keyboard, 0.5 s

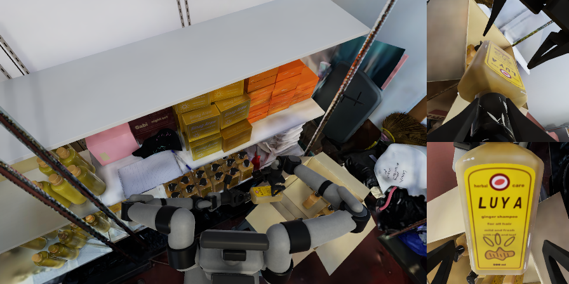R 268 1119 453, -13 92 -36, -25 32 91, 89. L 157 1136 421, 96 20 21, 28 -80 -53, 25. Camera 1441, 0 84 54, 100 0 0

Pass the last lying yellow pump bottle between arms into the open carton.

R> a4 f34 s14 e1 L> x25
